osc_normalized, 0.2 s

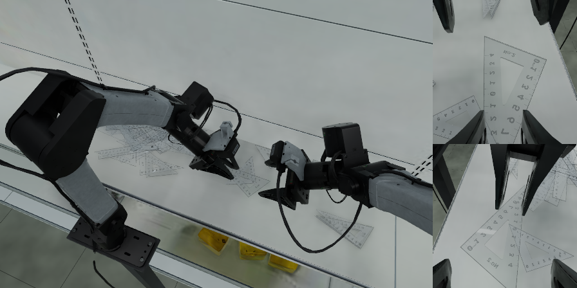R 230 10 119, -7 83 -55, 99 12 6, 78. L 235 99 94, -7 -82 -57, -100 8 1, 28. Camera -122 -1 725, 54 21 -82, 37 -93 0

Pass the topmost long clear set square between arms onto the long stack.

[-0.031, 0.044, -0.030, -0.002, 0.003, -0.064, -0.57, 0.000, 0.000, 0.000, 0.000, 0.000, 0.000, 0.49]
